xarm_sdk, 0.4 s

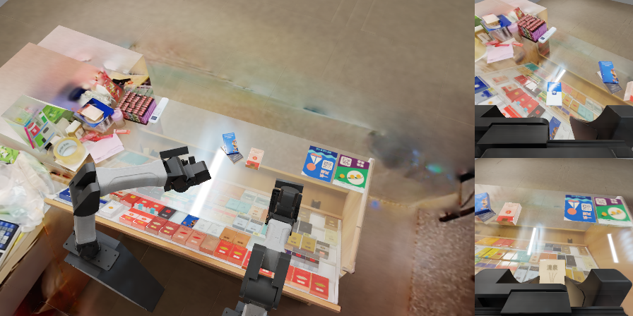R 413 -253 37, 69 12 -71, 18 -98 1, 50. L 334 115 104, 52 46 -72, 65 -76 -2, 73. Camera -100 -317 1223, 47 22 -86, 42 -91 0
right.set_servo_cartesian([413.1, -253.3, 36.9, 179.3, -44.6, 11.0])
right.set_gripper_position(570)
left.set_servo_cartesian([333.9, 115.5, 104.3, -178.3, -43.6, 39.2])
left.set_gripper_position(835)

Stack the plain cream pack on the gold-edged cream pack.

right.set_servo_cartesian([414.4, -252.2, 40.2, 179.2, -45.4, 11.6])
right.set_gripper_position(516)
left.set_servo_cartesian([333.7, 115.7, 104.5, -178.3, -43.5, 39.2])
left.set_gripper_position(831)
